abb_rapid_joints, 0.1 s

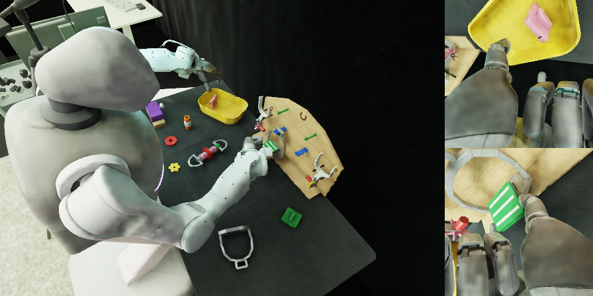R joints 38 -9 65 67 102 -40 20, 607 -53 69, 94 1 -33, 0 -100 -2, 57, tips -56 -63 202, -54 -134 201, -27 -79 96, -7 -82 91, 12 -87 82. L joints 67 -59 23 76 -87 17 -27, 574 371 134, 10 -17 -98, 82 57 -1, 72, tips -60 54 197, -60 140 197, -26 79 97, -7 82 92, 11 86 82. Camera 86 -554 926, 32 54 -78, 86 -51 0
T_ROB_R: MoveAbsJ [38.1,-8.8,65.0,66.5,101.5,-40.5,19.6], vmax, fine, tool0;
T_ROB_R: g_MoveTo 57.4;
T_ROB_R: Set_thumb [-55.9,-63.3,201.6];
T_ROB_R: Set_index [-54.3,-133.9,201.3];
T_ROB_R: Set_middle [-27.1,-78.7,95.9];
T_ROB_R: Set_ring [-6.7,-81.8,91.4];
T_ROB_R: Set_little [12.4,-87.0,82.2];
T_ROB_L: MoveAbsJ [66.5,-58.6,23.4,75.7,-86.8,17.1,-27.1], vmax, fine, tool0;
T_ROB_L: g_MoveTo 72.3;
T_ROB_L: Set_thumb [-59.7,54.3,197.0];
T_ROB_L: Set_index [-60.1,139.9,197.5];
T_ROB_L: Set_middle [-26.4,78.6,96.7];
T_ROB_L: Set_ring [-7.0,81.6,91.8];
T_ROB_L: Set_little [11.3,86.1,82.2];

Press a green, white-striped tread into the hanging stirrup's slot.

T_ROB_R: MoveAbsJ [40.6,-10.2,61.5,64.2,103.9,-39.1,18.0], vmax, fine, tool0;
T_ROB_R: g_MoveTo 14.0;
T_ROB_R: Set_thumb [-55.9,-63.2,201.6];
T_ROB_R: Set_index [-54.3,-133.8,201.3];
T_ROB_L: g_MoveTo 75.1;
T_ROB_L: Set_thumb [-59.6,54.5,197.0];
T_ROB_L: Set_index [-60.0,139.7,197.5];
